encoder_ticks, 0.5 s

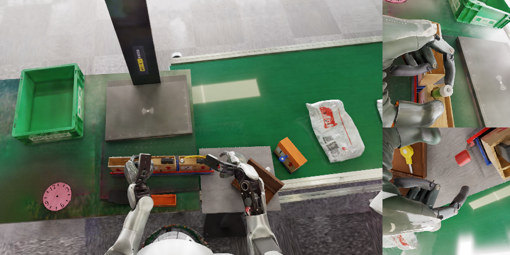R joints -24 -1 6 -89 46 42 23, 451 -172 106, -9 42 -90, 99 -2 -11, 71, tips 23 101 125, 22 183 122, 2 108 56, -15 114 66, -36 110 60. L joints -16 -14 -17 -79 -39 30 26, 478 162 161, 71 -51 -48, -63 -77 -10, 12, tips 21 -117 119, 23 -138 121, 2 -109 60, -15 -115 69, -37 -114 64. Camera 73 -34 1300, 43 -1 -90, -3 -100 -1
1774,2034,2119,1033,2571,2528,2313,71,23,101,125,22,183,122,2,108,56,-15,114,66,-36,110,60,1868,1892,1856,1154,1605,2394,2346,12,21,-117,119,23,-138,121,2,-109,60,-15,-115,69,-37,-114,64

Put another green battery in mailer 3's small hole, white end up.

1774,2034,2119,1033,2571,2528,2313,73,23,101,125,22,183,122,2,108,56,-15,114,66,-36,110,60,1868,1891,1859,1169,1612,2401,2333,0,21,-117,120,23,-138,121,2,-109,60,-15,-115,69,-37,-114,64
